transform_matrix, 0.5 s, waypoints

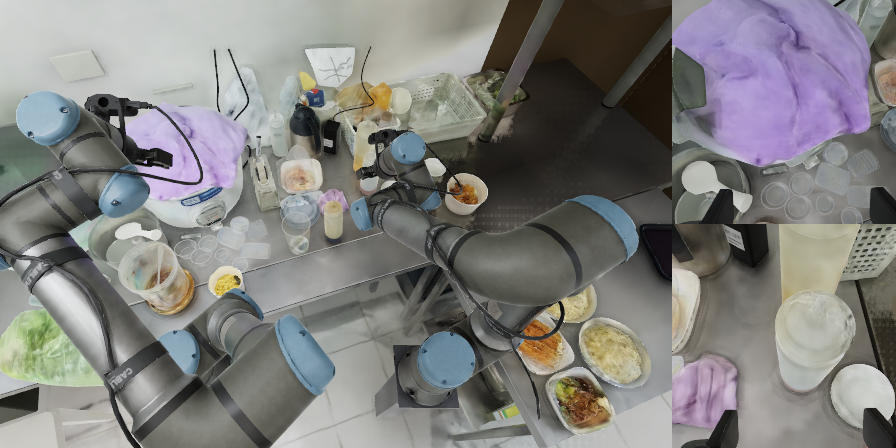R 572 -184 170, 48 12 -87, 25 -97 0, 82. L 371 373 433, 49 2 -87, 2 -100 -2, 88. Camera -176 -35 1070, 53 -2 -85, 0 -100 2
right matrix: 0.840 0.251 0.481 0.572 0.218 -0.968 0.125 -0.184 0.497 0.000 -0.868 0.170; gripper: 0.082
left matrix: 0.869 0.017 0.494 0.371 0.006 -1.000 0.024 0.373 0.494 -0.018 -0.869 0.433; gripper: 0.088

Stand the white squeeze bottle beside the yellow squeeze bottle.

right matrix: 0.815 0.343 0.468 0.594 0.299 -0.939 0.167 -0.199 0.497 0.004 -0.868 0.161
